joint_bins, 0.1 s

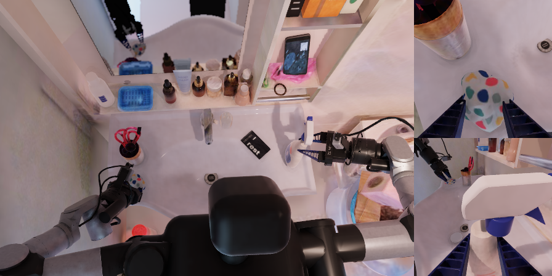R joints -9 -86 24 -80 12 -75 -24, 336 -297 172, 26 93 -24, 96 -27 2, 40. L joints 71 97 29 -141 23 19 37, 259 315 44, 53 -26 -81, -43 -90 0, 50. Camera 13 59 1214, 33 -2 -94, -6 -100 0

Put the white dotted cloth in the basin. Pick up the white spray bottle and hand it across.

130 127 127 124 127 130 128 0 122 124 121 128 122 127 128 19
